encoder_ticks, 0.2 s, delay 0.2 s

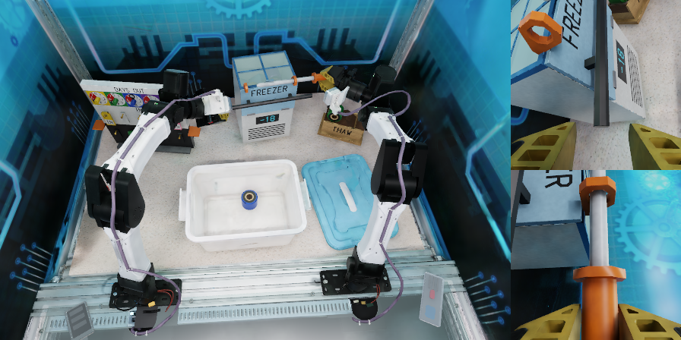R joints -10 117 91 25 -62 -89, 556 -251 294, 60 80 0, 4 -3 100, 21. L joints -17 109 100 -28 34 64, 476 61 256, 47 -73 -51, -81 -13 -57, 35. Camera -183 2 945, 53 -3 -85, -5 -100 0
1935,3382,3082,2329,1339,1039,21,1854,3287,3183,1729,2439,2773,35

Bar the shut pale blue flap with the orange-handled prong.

1961,3362,3058,2335,1370,1013,0,1854,3287,3183,1729,2439,2773,36
